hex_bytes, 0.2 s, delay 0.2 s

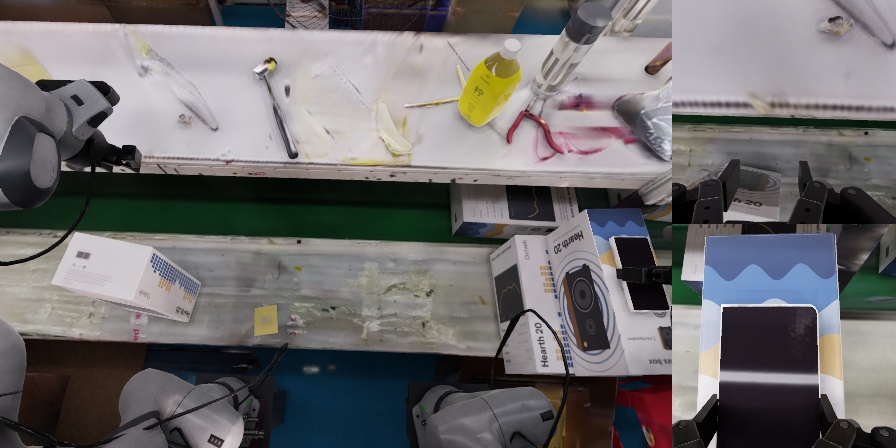R 634 798 208, -1 95 30, 100 1 0, 76. L -423 674 395, 0 97 25, 100 0 -3, 51. Camera 1204, 0 93 37, 100 0 0

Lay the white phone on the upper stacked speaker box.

7FD7FA8007EE8067F997E8008008008008008006E7
